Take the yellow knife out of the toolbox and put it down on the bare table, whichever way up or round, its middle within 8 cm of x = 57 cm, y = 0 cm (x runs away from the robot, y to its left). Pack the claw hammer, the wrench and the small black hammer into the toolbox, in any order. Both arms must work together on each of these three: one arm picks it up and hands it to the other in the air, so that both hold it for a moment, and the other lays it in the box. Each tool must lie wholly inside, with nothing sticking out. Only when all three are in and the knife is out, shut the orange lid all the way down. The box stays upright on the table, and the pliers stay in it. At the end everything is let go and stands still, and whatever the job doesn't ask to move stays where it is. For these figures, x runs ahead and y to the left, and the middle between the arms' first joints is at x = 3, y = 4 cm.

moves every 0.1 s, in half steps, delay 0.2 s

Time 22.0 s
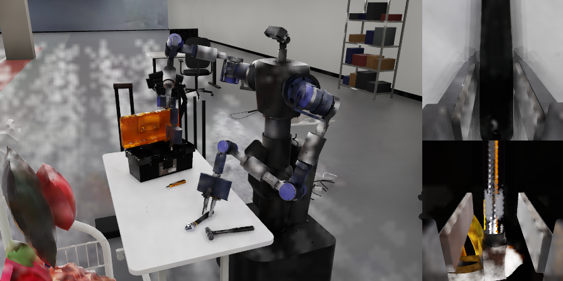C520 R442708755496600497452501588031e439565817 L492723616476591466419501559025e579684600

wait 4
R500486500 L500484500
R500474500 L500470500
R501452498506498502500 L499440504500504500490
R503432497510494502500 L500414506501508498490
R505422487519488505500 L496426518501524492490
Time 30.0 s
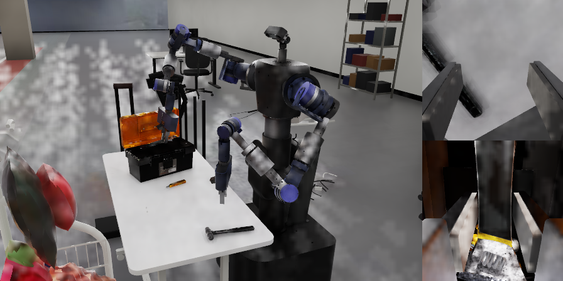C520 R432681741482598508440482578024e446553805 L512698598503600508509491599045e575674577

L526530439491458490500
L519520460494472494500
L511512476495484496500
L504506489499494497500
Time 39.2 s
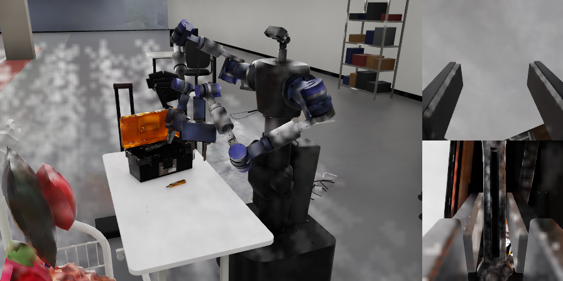C520 R436679738463592491438482576015e449546805 L483669649499600491597499475046e525641600

R491502514
R497500503
hold
hold
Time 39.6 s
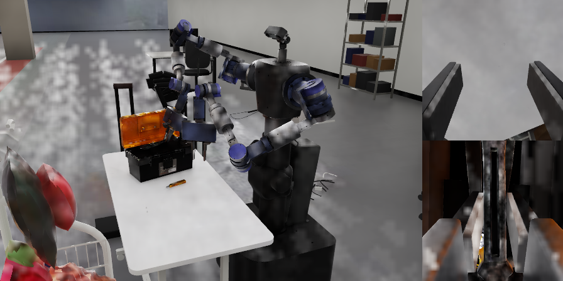C520 R434680742462592493440482578015e448546808 L483669649499600491597499475046e525641600

R502512501498500499490
R503526499495500496490
R503552497490500492490
R504572495486500491490
R506576496487500489490
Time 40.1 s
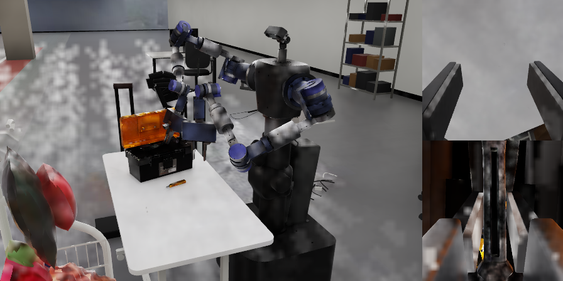C520 R434684741464593490440485578015e447549809 L483669649499600491597499475046e525641600

R505572498487500489490
R503554499490500492490
R504542501
R502532501
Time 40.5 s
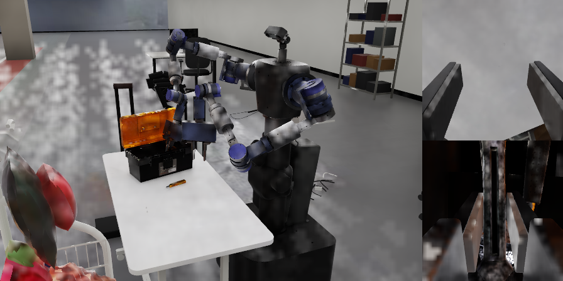C520 R435701741472594480439498579015e442560812 L483669649499600491597499475046e525641600

R500526500
R500514500498500499514
R500502500498500499512e497508508
hold
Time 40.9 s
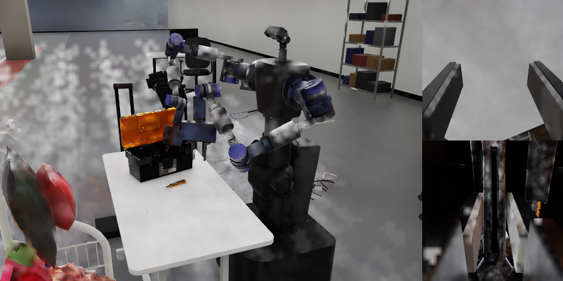C520 R434705741472594480440499580018e440564812 L483669649499600491597499475046e525641600

hold
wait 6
R500488500
R500474500
R499460502511502493500
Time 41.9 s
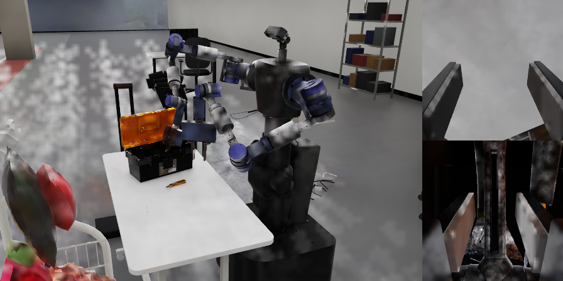C520 R435705741472594479440500580028e440564812 L483669649499600491597499475046e525641600

R499454504522504487500
R496452505533508480500
R500452506542510473500
R503444499533510480540
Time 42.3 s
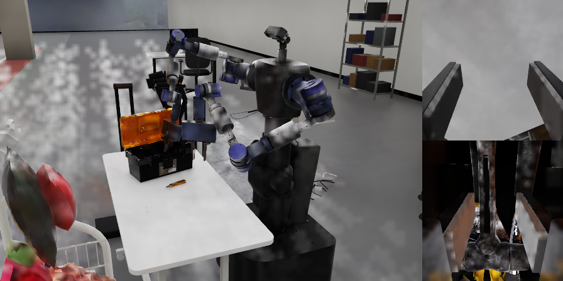C520 R434696743481598496441492580028e442559810 L483669649499600491597499475046e525641600

R505436493521506490540
R508414496511502498540
R513394498504500499524
R522386516497500497508
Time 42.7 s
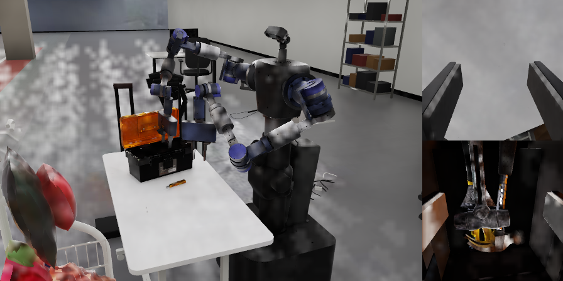C520 R435681743490599514444483581082e445555807 L483669649499600491597499475046e525641600

R531386532489500494500
R519384541489500494500
R506384543492502497500
R487400546
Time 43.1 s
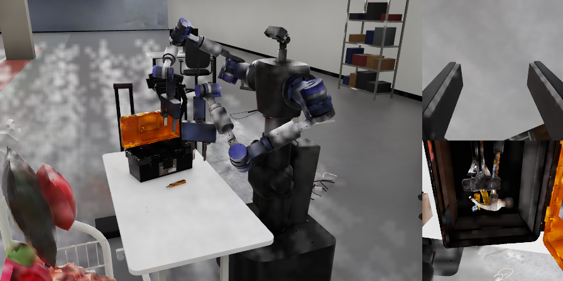C520 R440660747493599511442487580089e449544816 L483669649499600491597499475046e525641600

R470414549496500499500
R453448564
R443478579497502497500
R449496575
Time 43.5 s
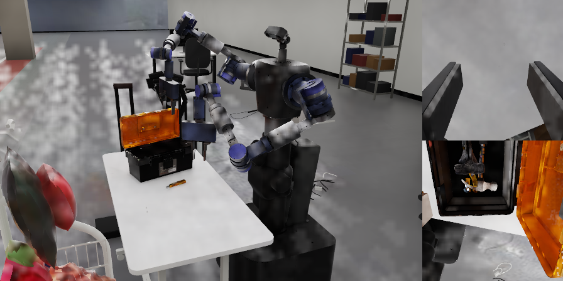C520 R435638759495600507441492581089e453538836 L483669649499600491597499475046e525641600

R455504565496502499500
R473512539
R488518515
R497512503
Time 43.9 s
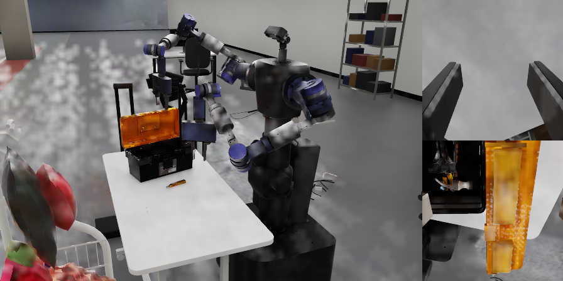C520 R426639773497600505443494582089e453541848 L483669649499600491597499475046e525641600

hold
hold
hold
R500514500
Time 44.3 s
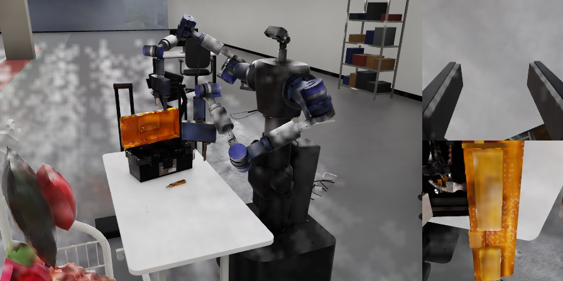C520 R425641773497600505443494582089e453543850 L483669649499600491597499475046e525641600

R500530500
R505536491504500501500
R512536483506500502500
R528526463514500509500
R539516444522500516500
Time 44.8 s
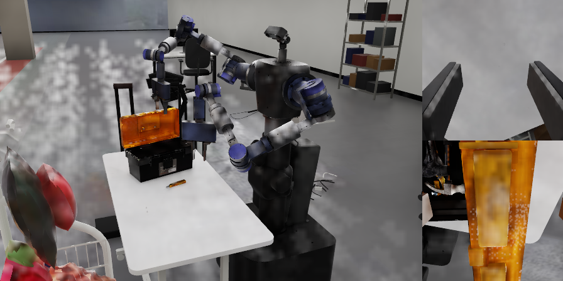C520 R426648772496600507443492582089e452542843 L483669649499600491597499475046e525641600

R545522435527498518500
R547530436527498518500
R543540439527498518500
R540546442527498518500
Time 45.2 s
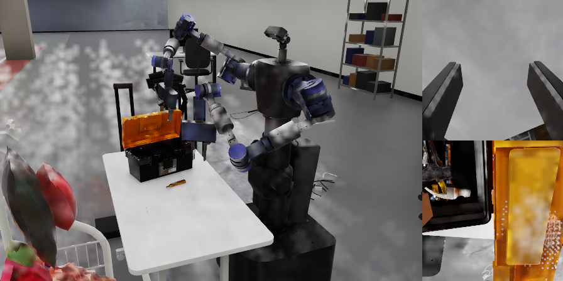C520 R435653759483595525446470579089e452540817 L483669649499600491597499475046e525641600

R536550449525496518500
R532552458524498515500
R524548468521498512500
R520544475517498511500
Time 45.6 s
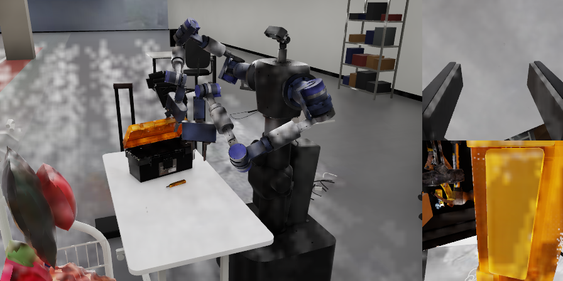C520 R443663748471586542451449571089e457545787 L483669649499600491597499475046e525641600

R516544480517500512500
R515546482517500512500
R515534482512500507500
R517524483508498503500
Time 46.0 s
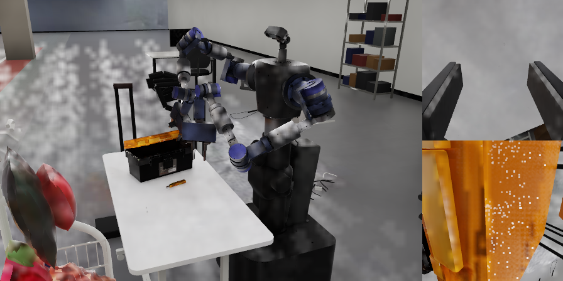C520 R446672743464577553456436563089e463555769 L483669649499600491597499475046e525641600

R516514480
R516508478e497530490
R517502476e494530494
R519500477
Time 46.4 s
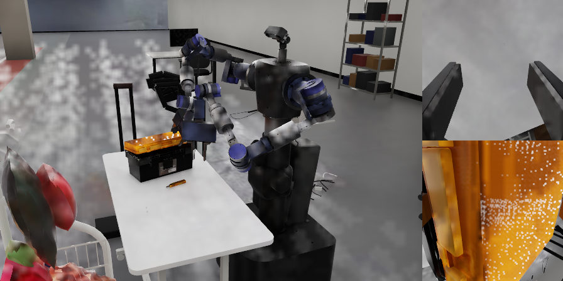C520 R449675739461574555456433560089e466562761 L483669649499600491597499475046e525641600

R520480475
R518460475
R512440479489502494500e486466533
R509426486479500486500e467444569
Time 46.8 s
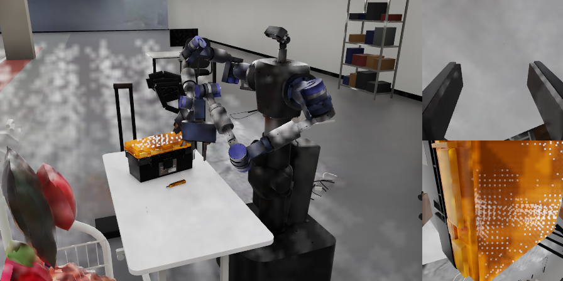C520 R453672734462574555457433560089e465562762 L483669649499600491597499475046e525641600

R502420494473500482500
R496422499471502481500
R498444499478502485500
R498466499486500491500
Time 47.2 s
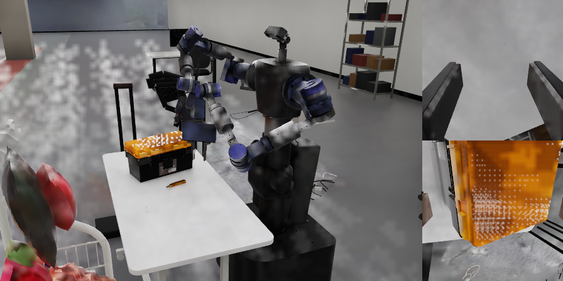C520 R455656732472587541449451571089e461552774 L483669649499600491597499475046e525641600

R498484499493500495500
hold
hold
hold
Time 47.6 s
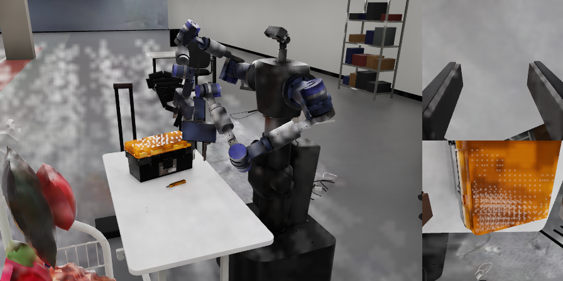C520 R454651732476591535448458574089e458547783 L483669649499600491597499475046e525641600

hold
hold
hold
hold
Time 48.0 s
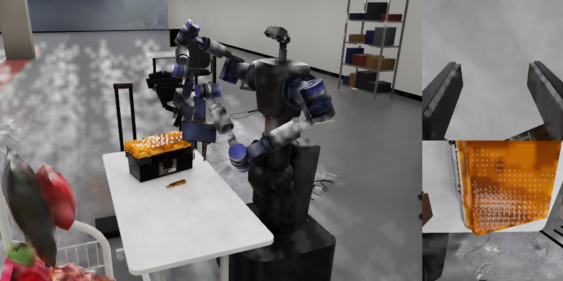C520 R454651732476591535448458574089e458547783 L483669649499600491597499475046e525641600

hold
hold
hold
hold
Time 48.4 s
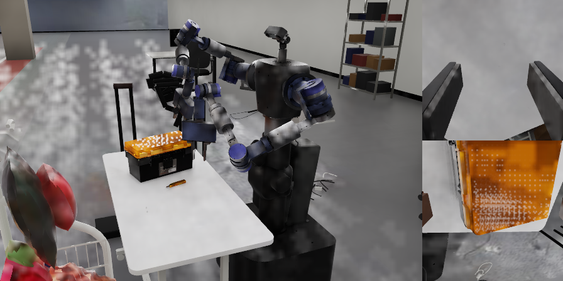C520 R454651732476591535448458574089e458547783 L483669649499600491597499475046e525641600

hold
hold
hold
hold
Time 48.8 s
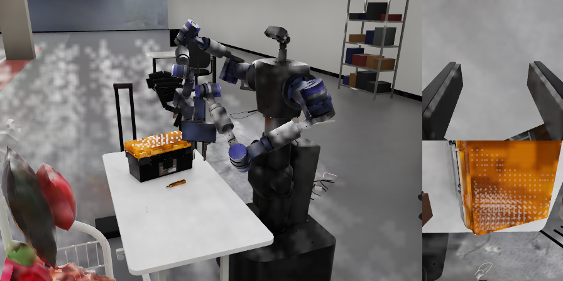C520 R454651732476591535448458574089e458547783 L483669649499600491597499475046e525641600

done
